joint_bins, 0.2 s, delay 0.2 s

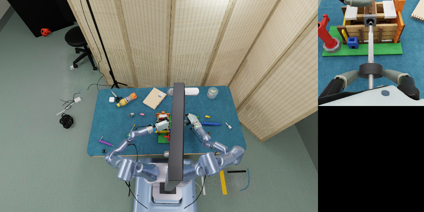R joints 18 -93 50 -101 159 -33 121, 429 -156 102, 1 70 -71, 100 -4 -3, 39, tips -6 67 134, -4 128 142, -12 86 85, -30 86 81, -49 91 78. L joints -23 -110 -64 -87 54 -28 168, 430 22 146, 86 -2 -52, -2 -100 -1, 65, tips -8 55 136, -8 139 145, 5 86 85, 23 87 81, 41 93 78. Camera -154 43 1403, 49 1 -87, -1 -100 -1

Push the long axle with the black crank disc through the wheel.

135 130 121 127 124 121 139 0 128 128 128 128 128 128 128 128 128 128 128 128 128 128 128 128 128 128 128 128 128 128 53 128 128 128 128 128 128 128 128 128 128 128 128 128 128 128
